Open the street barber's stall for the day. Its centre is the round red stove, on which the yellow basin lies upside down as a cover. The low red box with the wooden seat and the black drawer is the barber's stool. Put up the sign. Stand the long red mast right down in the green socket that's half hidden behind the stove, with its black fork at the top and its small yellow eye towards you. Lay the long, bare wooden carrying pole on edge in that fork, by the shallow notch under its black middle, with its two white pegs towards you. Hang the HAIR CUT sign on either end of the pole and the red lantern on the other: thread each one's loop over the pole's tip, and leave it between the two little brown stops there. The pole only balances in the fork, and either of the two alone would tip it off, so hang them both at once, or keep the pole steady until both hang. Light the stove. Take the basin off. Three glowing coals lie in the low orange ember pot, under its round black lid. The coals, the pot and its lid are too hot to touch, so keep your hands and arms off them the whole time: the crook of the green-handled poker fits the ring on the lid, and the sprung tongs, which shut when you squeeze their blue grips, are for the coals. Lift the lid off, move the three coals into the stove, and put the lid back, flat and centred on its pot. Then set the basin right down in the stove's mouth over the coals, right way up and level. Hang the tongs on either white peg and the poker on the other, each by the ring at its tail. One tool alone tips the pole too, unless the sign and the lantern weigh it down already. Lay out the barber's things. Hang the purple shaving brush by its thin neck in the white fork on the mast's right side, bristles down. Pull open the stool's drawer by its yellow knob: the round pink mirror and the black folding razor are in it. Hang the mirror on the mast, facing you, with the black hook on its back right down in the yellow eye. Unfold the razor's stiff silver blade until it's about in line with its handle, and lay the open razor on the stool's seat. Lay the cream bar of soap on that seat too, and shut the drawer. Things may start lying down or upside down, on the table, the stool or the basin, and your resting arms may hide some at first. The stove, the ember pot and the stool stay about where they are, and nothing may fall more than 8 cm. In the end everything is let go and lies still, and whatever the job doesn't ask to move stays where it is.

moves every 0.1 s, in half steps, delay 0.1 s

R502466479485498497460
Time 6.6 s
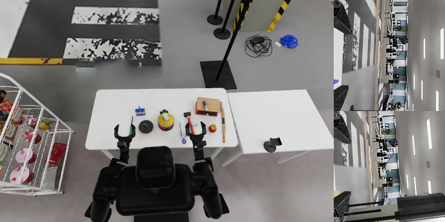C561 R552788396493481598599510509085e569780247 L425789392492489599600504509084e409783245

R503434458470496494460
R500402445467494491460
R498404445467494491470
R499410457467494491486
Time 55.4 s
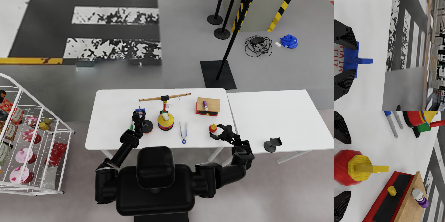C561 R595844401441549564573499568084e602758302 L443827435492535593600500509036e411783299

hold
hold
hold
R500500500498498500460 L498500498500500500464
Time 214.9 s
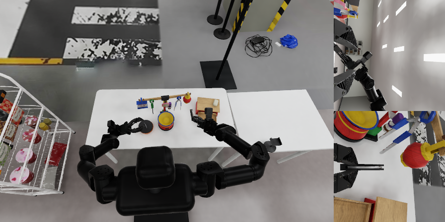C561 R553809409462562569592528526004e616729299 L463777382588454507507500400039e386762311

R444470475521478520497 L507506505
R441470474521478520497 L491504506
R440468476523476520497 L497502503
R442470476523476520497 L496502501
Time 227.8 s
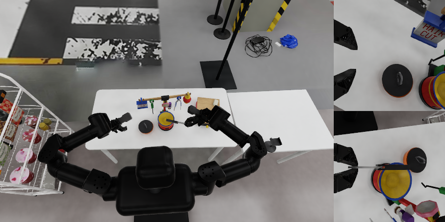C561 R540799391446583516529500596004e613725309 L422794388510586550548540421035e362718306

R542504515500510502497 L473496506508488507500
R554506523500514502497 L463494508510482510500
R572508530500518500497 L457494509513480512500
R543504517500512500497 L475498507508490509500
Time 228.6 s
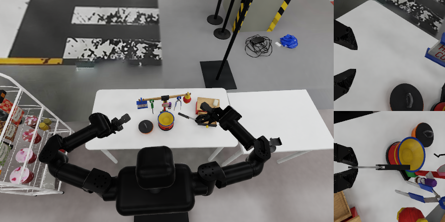C561 R559802400449582526545500589004e615725305 L414793389497582557553549431035e363720306

R533510530500510502497e495516505 L495496503
R543514538500512502497 L497496503
R553516546500516502497
R533510530500510502497
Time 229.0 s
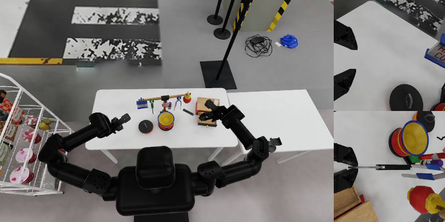C561 R568804407451581531553500585004e613727307 L414793390497582557553550431035e363718306

R531510532500510502497
R541512540500514502497
R555516547500518500497
R533510532500510500497
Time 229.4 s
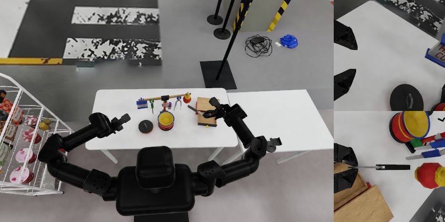C561 R576807414453581535561501579004e612729310 L414793390497582557553550431035e363718306

R531508532500510502497
R542510542503512503497 Le500488498
R556514549502516502497 Le500486498
R533508532500512500497
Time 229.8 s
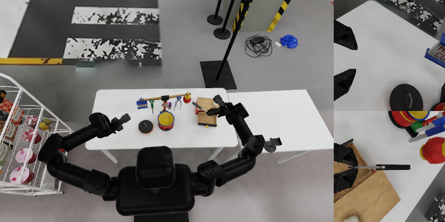C561 R585810421456581539567501574004e609732315 L414793390497582557553550431035e363717306

R531506532500510502497
R542508544502514502497
R553512548502516502497
R534504534500510502497
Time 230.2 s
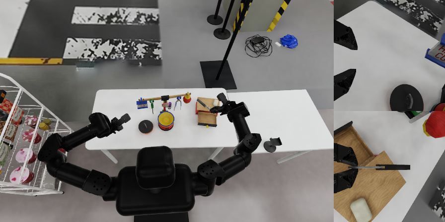C561 R593813428459580543574501567004e604734320 L414793389497582557553550431035e363716306

R524510526500508502497
R520516524502508500497
R519522521500506500497
R516518517500504502497
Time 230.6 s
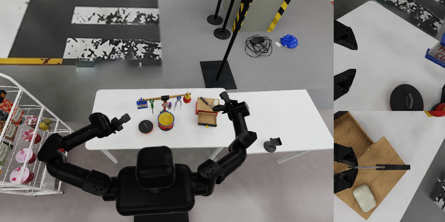C561 R599816433462580546578501563004e599736326 L414793390497582557553550431035e363716306

R513512514502504502497
R510506510
R501508506 Le500488498
R497512503 Le500488498
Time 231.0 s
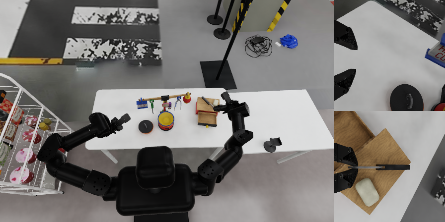C561 R602818435462580547579501561004e595738330 L414793390497582557553550431035e363716306

R497514503
R496516501
R496514501
R498508498
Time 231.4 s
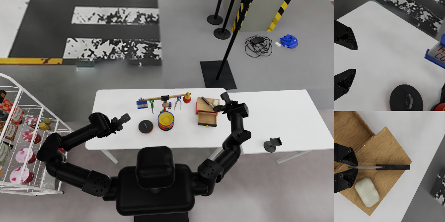C561 R602821436462579548579501561004e593739331 L414793390497582557553550431035e363715306

R496502499
R496500501
hold
hold
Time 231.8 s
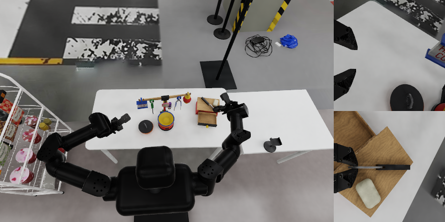C561 R602821436462580547579501561004e592739331 L414793390497582557553550431035e363715306

R494500501
R496500501
hold
hold
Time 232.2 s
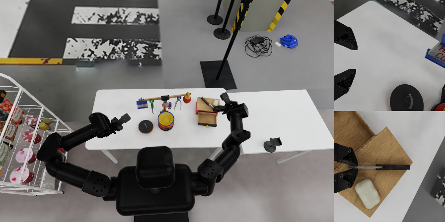C561 R601821436462580547579501561004e592739331 L414793390497582557553550431035e363715306

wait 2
R500500500500500500516
R500500500498502500516
R500500500498502500513
R498498502500500500507
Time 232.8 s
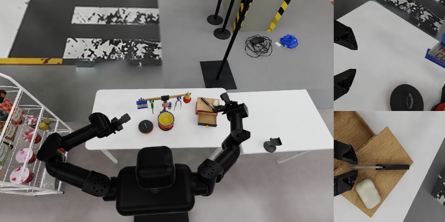C561 R601822436462580547579502561014e592739331 L414793390497582557553550431035e363715306

hold
hold
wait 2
R513470477502502500500
R527438455
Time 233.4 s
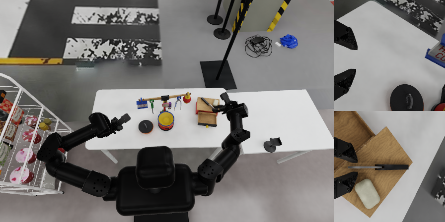C561 R601820435462579547580502561018e594739329 L414793390497582557553550431035e363715306

R513448438511510502500
R476474438519520504500
R466502438511514504500
R464508438513512503500
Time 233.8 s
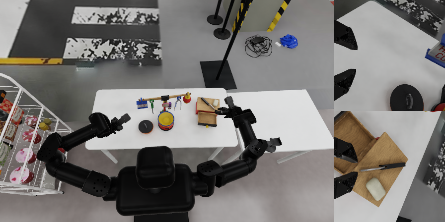C561 R603812425467574558586498551018e611732309 L414793390497582557553550431035e363715306

R467504440522520506500
R478512443513514503500
R471526443511514504500
R469526443519524504500
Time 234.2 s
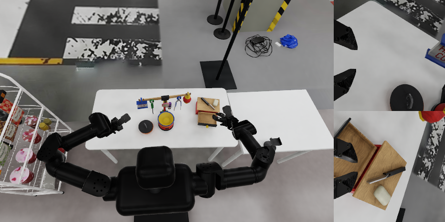C561 R598812416473565571592495539018e617726295 L414793390497582557553550431035e363715306

R476532448509516504500
R473540449510514506500
R482534455521524504500
R479542451509516504500
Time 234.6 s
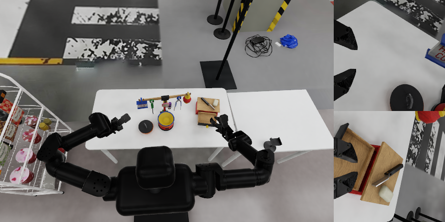C561 R595815409483553583597493524018e619725290 L414793390497582557553550431035e363715306

R475550452510514506500
R484542463520522506500
R478554456510516506500
R485550458509516504500
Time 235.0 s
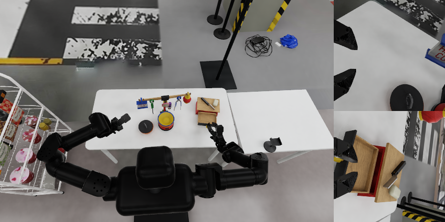C561 R589825399493544590599495510018e617734290 L414793390497582557553550431035e363715306

R491538469517520502500
R483550459513518503500
R492532473507510503500
R496524482505508503500
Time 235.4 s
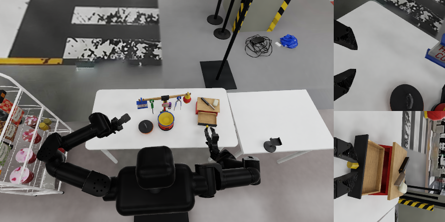C561 R587831395502535594600497499018e614744291 L414793390497582557553550431035e363715306

R499518484507510503500
R492522481507508503500e483540487
R496520482504508501500e485534487
R501514487504508501500
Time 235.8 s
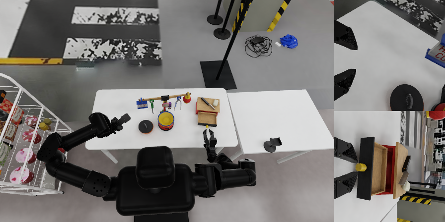C561 R586834392507531595600498493018e611750290 L414793390497582557553550431035e363715306

R500512490504506501500
R500512490504506501500
R500512490504506501500
R500510492504506501500
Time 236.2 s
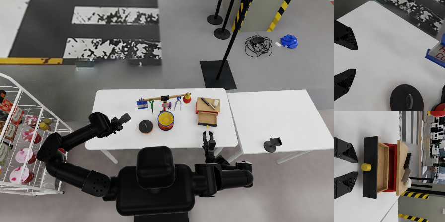C561 R585837390511528596599500489018e608755289 L414793390497582557553550431035e363715306

R501506496
hold
R504498499
hold
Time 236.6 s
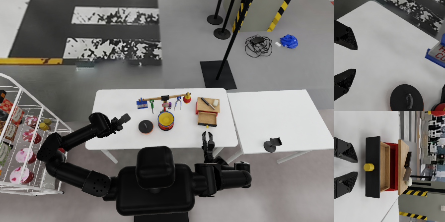C561 R585838389512526596599500487018e607758289 L414793390497582557553550431035e363715306

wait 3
R501502516500500500487
R503504532500500500487
R503502542502500500490
R503500544
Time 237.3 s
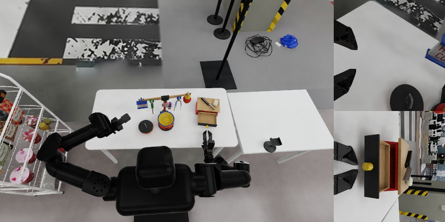C561 R586839392513526596599500487006e606758290 L414793390497582557553550431035e363715306

R505500542
R505498540
R506496554
R509496572
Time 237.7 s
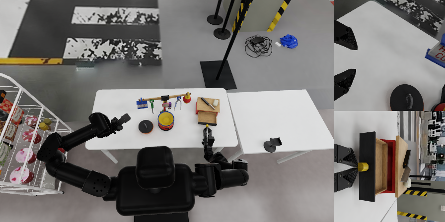C561 R587839400513526596599500487002e604760292 L414793390497582557553550431035e363715306

R507492554
R507492554
R506500556
R505494552
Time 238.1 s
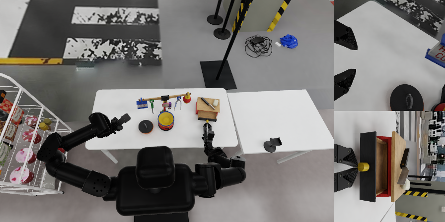C561 R588840411512526596599500487002e601762297 L414793390497582557553550431035e363715306

R505494544
R505496540
R506496538
R504496530
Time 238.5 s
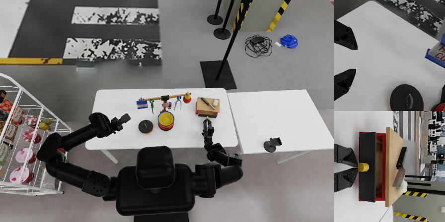C561 R589839419512526596599500487002e598764300 L414793390497582557553550431035e363715306

R503496524
R503496522
R501496516
R501496514
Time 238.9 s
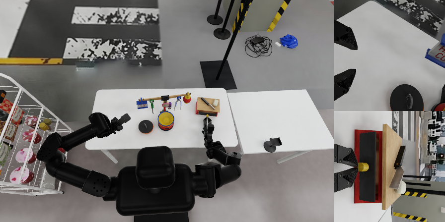C561 R590839423513526596599500487002e596765302 L414793390497582557553550431035e363715306

R501498516
R502498518
R501496516
R500496510
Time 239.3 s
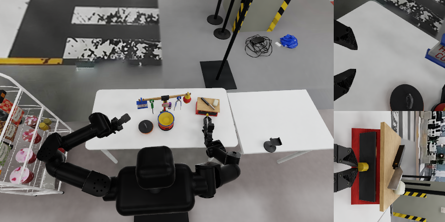C561 R590839425513526596599500487002e595765304 L414793390497582557553550431035e363715306

R499496506
R499496506
R499496506
R499496506
R499496506
R499496506
R499496506
R495494477500498500540
R493492446500498500540
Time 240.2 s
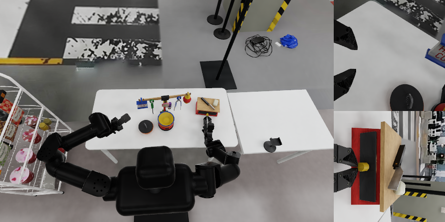C561 R590839425513526596599500487005e596765303 L414793390497582557553550431035e363715306

R491500428498498500540
R486482423498498500524
R485454421498500500513
R489424441498500502506
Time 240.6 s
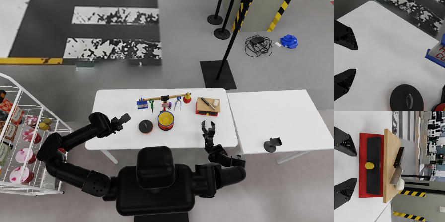C561 R589834412513526596599499487046e603759297 L414793390497582557553550431035e363715306

R487410460
R492398473
R493398475
R493436487
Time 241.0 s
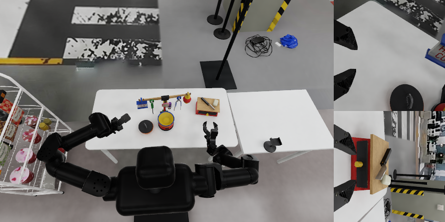C561 R589817404513526596599500487049e613744292 L414793390497582557553550431035e363715306

R494476499
hold
hold
hold
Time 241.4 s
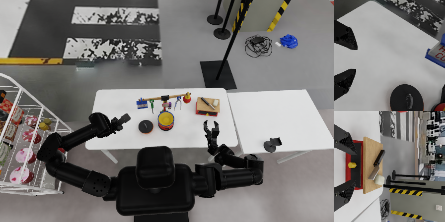C561 R588811403512526596599500487049e616738291 L414793390497582557553550431035e363715306

hold
hold
hold
hold
